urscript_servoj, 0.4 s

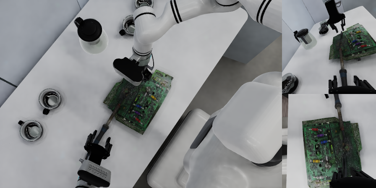R joints 67 100 -142 -53 -97 -65 136, 348 -73 71, -4 16 -99, 100 -2 -5, 25. L joints -11 -96 105 45 66 62 -37, 333 185 54, 34 -74 -58, -91 -12 -39, 44. Camera 187 144 1024, 12 -17 -98, -82 -57 0
servoj([1.1702, 1.7527, -2.4812, -0.9205, -1.6887, -1.1335, 2.3801]) # right
rq_move(144) # right
servoj([-0.2003, -1.6833, 1.8288, 0.7836, 1.1437, 1.0811, -0.6466]) # left
rq_move(63) # left

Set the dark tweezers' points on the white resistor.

servoj([1.2122, 1.6009, -2.4330, -1.1175, -1.6483, -1.2370, 2.4839]) # right
rq_move(1) # right
servoj([-0.0948, -1.5254, 1.8218, 1.0916, 1.1495, 1.0823, -0.8504]) # left
rq_move(0) # left
